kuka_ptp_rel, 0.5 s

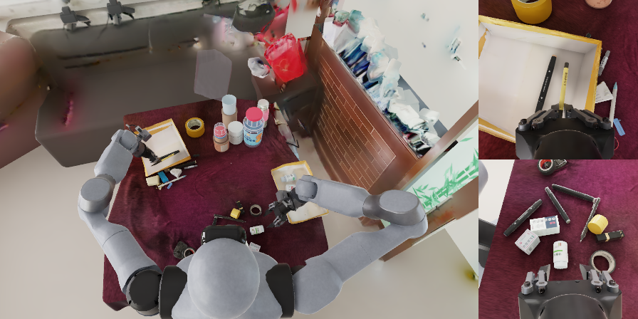R joints 59 33 -119 111 46 -5 -45, 338 -166 83, -9 48 -87, 98 19 0, 54. L joints 154 50 -97 -41 -55 27 52, 689 354 61, 26 -27 -93, -75 -66 -1, 9. Camera -128 -25 1313, 54 -2 -84, -3 -100 0

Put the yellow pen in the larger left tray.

R: PTP_REL {A1 -4.19, A2 1.42, A3 1.64, A4 0.02, A5 -0.28, A6 -0.55, A7 3.16}
R: GRIP(54.4)
L: PTP_REL {A1 2.12, A2 2.54, A3 4.63, A4 3.43, A5 -5.32, A6 -3.72, A7 -1.88}
L: GRIP(0.0)
